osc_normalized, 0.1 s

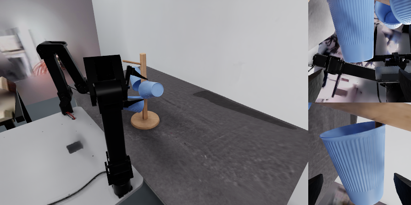R 241 -126 235, 88 -36 -31, 37 14 92, 87. L 181 60 152, 7 -100 2, 29 4 96, 88. Camera -140 -642 554, 56 65 -52, 76 -65 0

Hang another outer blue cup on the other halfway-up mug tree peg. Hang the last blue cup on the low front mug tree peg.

[-0.002, -0.011, 0.005, 0.000, 0.000, 0.000, -1.00, 0.000, 0.000, 0.000, 0.000, 0.000, 0.000, -0.99]
